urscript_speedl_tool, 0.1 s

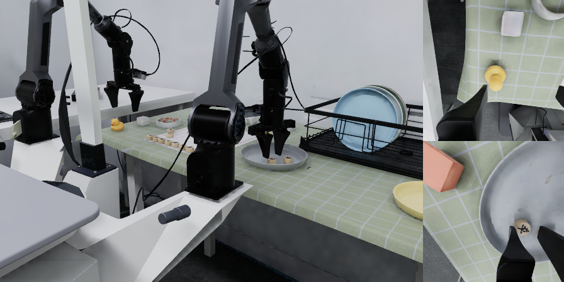R 162 336 955, 1 100 0, 86 0 50, 37. L -302 282 1287, 0 100 0, 80 0 -59, 99. Camera 372, 0 30 95, 100 0 0

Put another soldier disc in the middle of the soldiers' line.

speedl(in_tool([0.000, 0.000, 0.000, 0.00, 0.00, 0.00]), a=5) # right
rq_move(159) # right
speedl(in_tool([0.000, 0.000, 0.000, -0.02, 0.02, -0.01]), a=5) # left
rq_move(1) # left
